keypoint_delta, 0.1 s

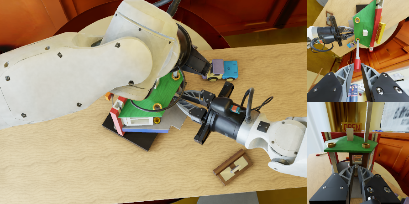R 59 854 268, -84 27 48, 49 0 87, 6. L 46 643 300, 26 87 42, -86 0 51, 16. Camera 1064, 0 96 29, 100 0 0

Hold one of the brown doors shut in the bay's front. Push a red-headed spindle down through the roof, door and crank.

R496500503502500506497500496 L500500500513500492486500508
